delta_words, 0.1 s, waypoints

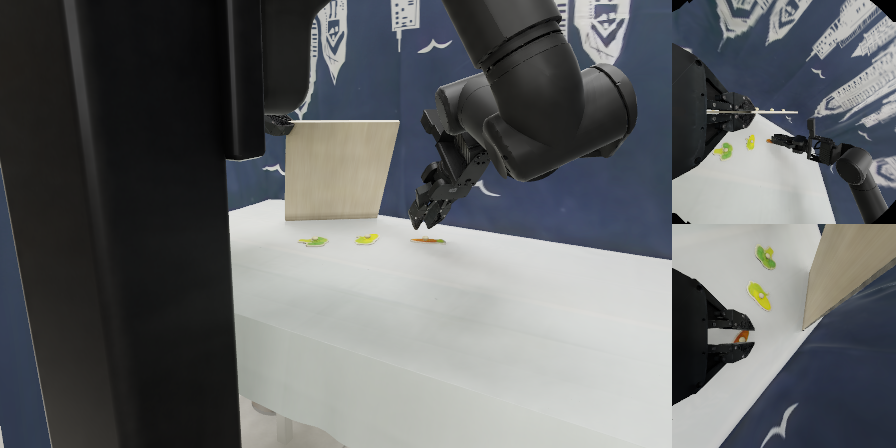R 183 276 988, -20 76 62, 95 0 31, 24. L -95 84 974, 86 35 37, 12 57 -81, 6. Camera 321, 0 28 96, 100 -1 0

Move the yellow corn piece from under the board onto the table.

R left 77 down 5 near 13 tipaway 3 ccw 7 tipleft 2 close 1 L left 1 down 1 away 1 tipaway 0 close 6
